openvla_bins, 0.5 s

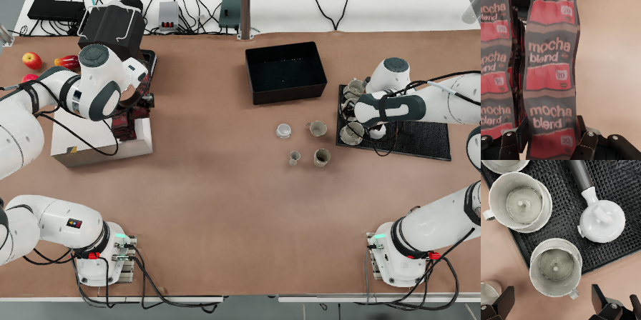R 455 -133 1229, 2 40 91, 84 48 -24, 89. L -345 -173 1087, 0 20 98, 100 -9 2, 57. Camera 1187, -1 -40 -92

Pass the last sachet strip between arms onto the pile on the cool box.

128 130 128 128 129 127 255 127 128 128 128 128 127 47
